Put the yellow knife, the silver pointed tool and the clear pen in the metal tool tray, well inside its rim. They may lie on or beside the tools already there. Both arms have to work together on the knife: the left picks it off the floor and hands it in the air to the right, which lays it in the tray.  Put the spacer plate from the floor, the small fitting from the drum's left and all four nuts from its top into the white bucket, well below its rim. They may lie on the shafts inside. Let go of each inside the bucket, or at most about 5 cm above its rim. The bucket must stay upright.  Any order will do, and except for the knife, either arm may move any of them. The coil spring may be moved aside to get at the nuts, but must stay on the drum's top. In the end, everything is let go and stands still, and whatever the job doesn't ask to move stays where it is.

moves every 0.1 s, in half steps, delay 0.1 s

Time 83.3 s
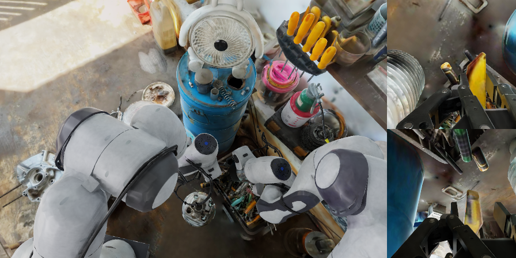C569 R525765299455588516465499406050e583618260 L505767305496600502532500595027e467603273

R502494499
R504496499
R506496498
R506496498
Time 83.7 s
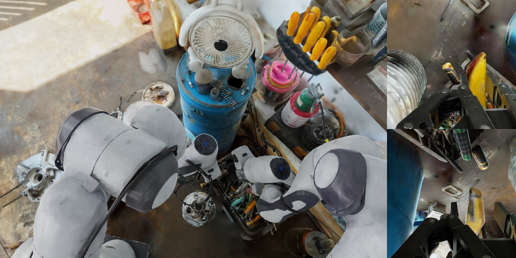C569 R525765300455588516465499406050e583618260 L505767305496600501532500595027e467603273

R506496498
R506496498
R506496498
R504494499
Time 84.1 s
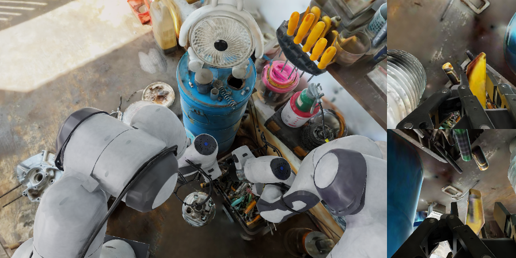C569 R525765299455588516465499406050e583618260 L505767305496600501532500595027e467603273

R502494499
R501496497
R501498496
R500500494
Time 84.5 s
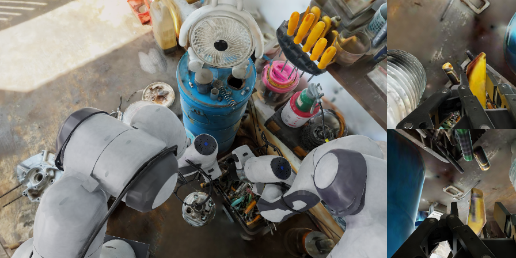C569 R525764300455588517465500406050e583617260 L505767305496600501532500595027e467603273

R500500494
R500500494
hold
hold
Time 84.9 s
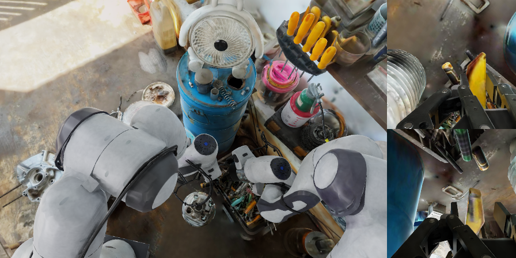C569 R525764299455588516465500406050e583617260 L505767305496600501532500595027e467603273

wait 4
R500504500
R502510499500498500500
R500516500
R500520500
R496526501e518526504
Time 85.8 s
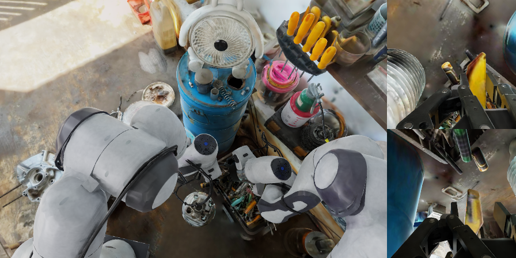C569 R526764299455588516465499406050e583617260 L505767305497600501532500595027e467603273

R491530503e515530508
R489528504
R484528503
R484530503
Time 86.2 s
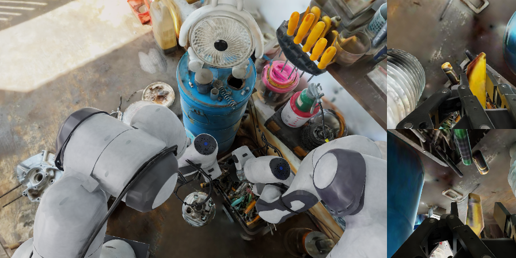C569 R526766299457589516465500406050e582617260 L505767305497600501532500595027e467603273

R485530505
R485528505
R485524505e515532508
R487522506e515530508
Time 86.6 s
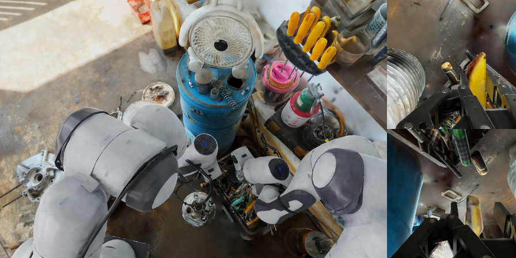C569 R526767299457589515465499406050e583618261 L505767305497600501532500595027e467603273

R487520506501496504500
R489520504
R493516504501498504460e516526505
R499512509503500503460e510520505
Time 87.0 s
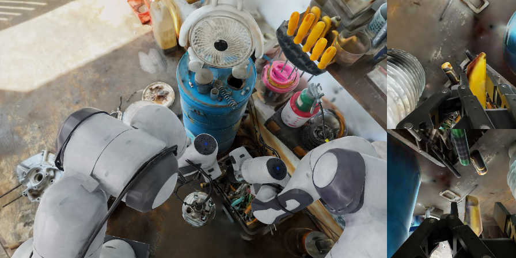C569 R524768298456589515466499406050e583620261 L505767305497600501532500595027e467603273

R501508510503500503460
R497502509503498503465
R495498504503498501479e497504503
R497496503501500502479e491500503
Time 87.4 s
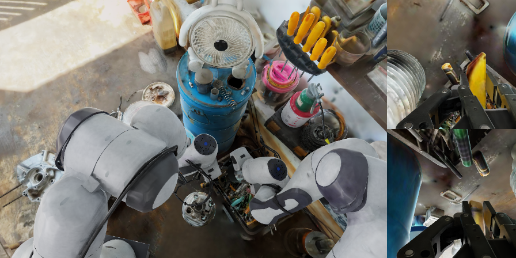C569 R524770299455588515467499406022e586622261 L505767305496600502532500595027e467603273

R496496501500500500479
R496496501
R496496501
R496496499
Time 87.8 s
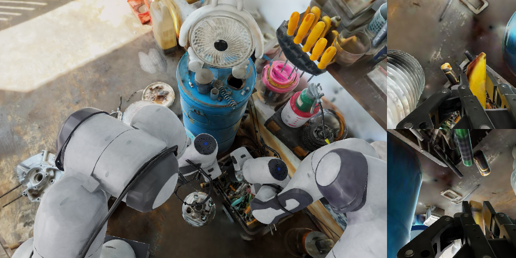C569 R525770300455588516467500406022e586623262 L505767305496600502532500595027e467603273

R496496499 L503502497
R496496499 L503502497
R497496499 L503500497
R498496501 L504500499
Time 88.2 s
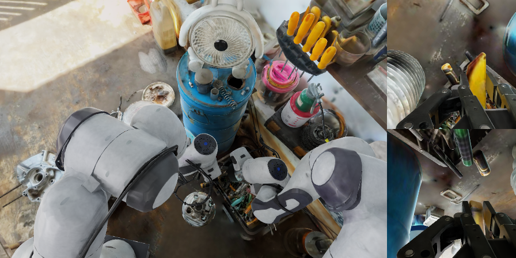C569 R524770299455588516467500406022e584623262 L504767305496600502531500595027e467603273

R498494501 L504498499
R498494501 L504498499
R498494501 L504498499
R498494501 L504498499
R498494501 L504498499
R498494501 L504498499
R498494501 L504498499
R498494501 L504498499
R498494501 L504498499
R498496501 L503500497
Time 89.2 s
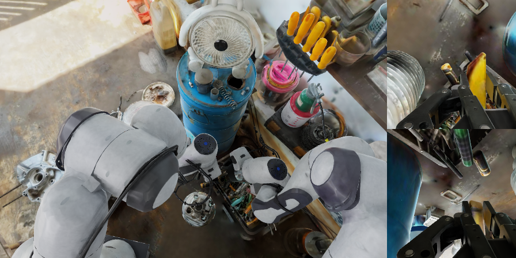C569 R525770300455588515467500406022e584622262 L505767306496600502532500595027e467603273

R496496499 L503500497
R496496499 L503500495
R496496499 L501500496
R496496499 L501500496500500500529
R496496499 L501500496500500500529
R496496499 L501500496500500500529
L496500495498500501521
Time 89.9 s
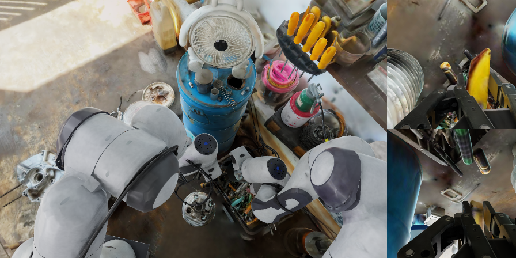C569 R523769300454587516466499406021e583622262 L506767305497600502532499595042e467603273

R521510493 L486502502499498503507
R528514489 L481502506
R526514489 L479502507
R518512490 L483502506
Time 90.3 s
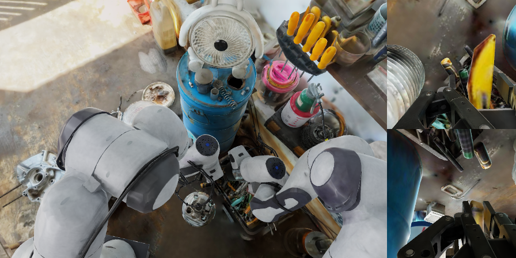C569 R522768301454587516466499406021e583622262 L507767305498600502533499595056e468603273

R511508494 L486502502
R503504497 L491502499
L497502497
hold
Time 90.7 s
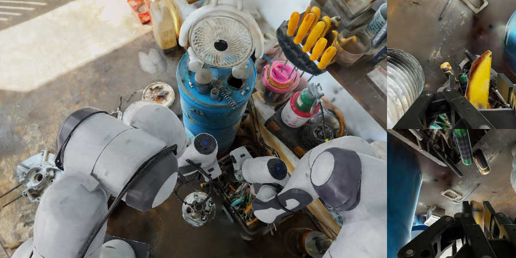C569 R524769300455588516466499406021e583622262 L505767305497600501531500595056e467603273

L490486501
L477472506
R511504496 L449454512
R523506492500502500490 L427436520
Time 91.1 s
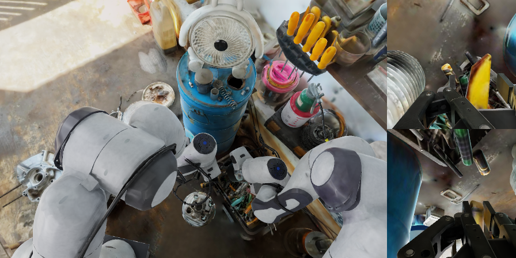C569 R524770300455588515467500406021e583622262 L503767306496600501531500595056e466603274

R541512489498510494490 L418428521
R556516486497518491490 L418426519
R587530484498530482490 L438436510
R610540483498538475490 L458446501
